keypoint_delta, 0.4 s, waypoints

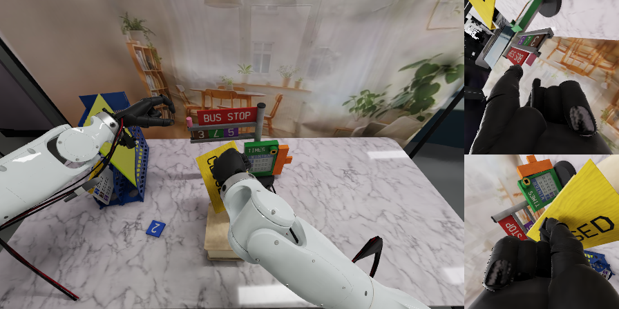R 8 434 348, -2 90 43, 36 41 -84, 9, tips 25 -127 192, 22 -149 190, -3 -121 122, 12 -123 89, 27 -118 103. L -183 365 496, 96 25 10, -10 -2 99, 36, tips -17 113 219, -22 157 201, -22 118 121, -8 119 114, 8 117 107. Camera 704, 0 73 68, 100 0 0

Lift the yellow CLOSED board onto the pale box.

R522551480491532411475512421t500500500i500500500 L500500500501500495500500504t500500500i500500500m500500500
